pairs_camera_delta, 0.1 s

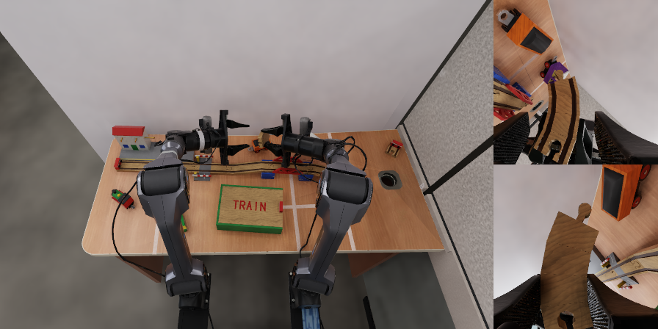R 62 -85 945, -81 -21 55, 5 90 43, 40. L -7 -91 948, 87 -12 47, 0 -97 -26, 57. Camera 921, 0 -50 -86

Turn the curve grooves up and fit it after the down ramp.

R: position x=-1 y=-1 z=-2 rotation rx=+0.4 ry=-0.1 rz=-0.1 grip=-13 | L: position x=+4 y=+0 z=+0 rotation rx=+0.1 ry=+0.7 rz=+0.2 grip=+1
